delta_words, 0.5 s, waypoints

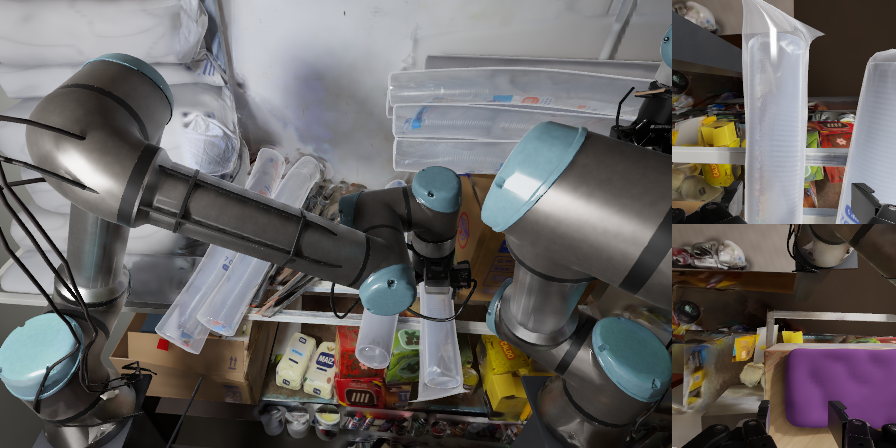R 561 424 646, 0 100 0, -100 0 5, 51. L 191 656 543, 12 98 13, -99 11 12, 88. Camera 771, -1 65 76, 100 1 0

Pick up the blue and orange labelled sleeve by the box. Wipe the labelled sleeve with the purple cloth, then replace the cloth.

R away 1 tipaway 0 close 1 L left 124 up 8 near 66 tipaway 1 cw 1 tipright 7
